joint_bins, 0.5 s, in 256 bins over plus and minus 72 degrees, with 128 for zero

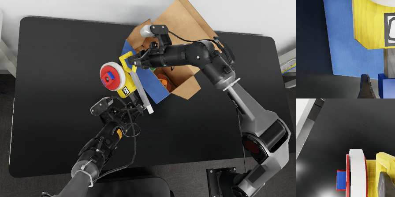R joints 31 121 -110 31 52 -1, 431 51 232, 24 64 -73, 41 -75 -52, 13. L joints -36 92 -29 13 -31 -88, 306 44 159, 64 -61 -47, 17 -48 86, 45. Camera 163 197 850, 22 -27 -94, -12 -96 25

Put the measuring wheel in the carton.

128 127 129 129 127 128 0 133 105 139 139 140 123 118
